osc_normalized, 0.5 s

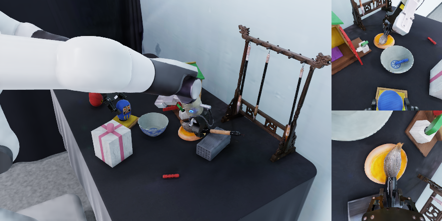R 643 -184 46, 46 19 -87, 73 47 49, 32. L 420 53 73, 50 -49 -71, -70 -71 -1, 64. Camera 178 -813 621, 38 75 -54, 90 -45 0

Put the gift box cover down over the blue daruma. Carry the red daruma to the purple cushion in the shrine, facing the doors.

[-0.064, -0.014, 0.093, 0.012, 0.013, -0.012, -0.01, -0.109, 0.108, 0.141, 0.009, 0.009, -0.001, -1.00]
